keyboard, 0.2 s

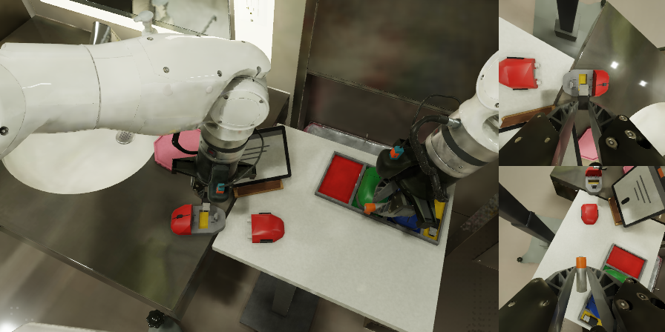R 216 547 294, -34 94 0, -3 -1 100, 14. L -83 623 362, -24 97 0, -97 -24 -7, 17. Camera 705, 0 83 57, 100 0 0

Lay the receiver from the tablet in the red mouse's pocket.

R> x14 L> a3 f9 s5 k2 x17
